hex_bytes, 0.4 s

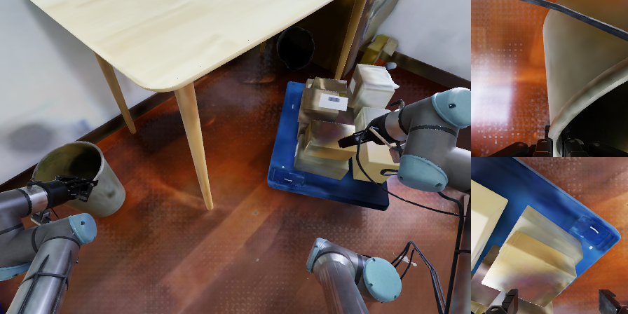R 365 574 452, -15 88 45, -94 1 -35, 87. L -488 703 371, 25 71 65, -87 -13 47, 10. Camera 992, 0 83 56, 100 0 0

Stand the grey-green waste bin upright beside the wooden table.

80080080080080080001BA9F8A66876DC8436BAFFD
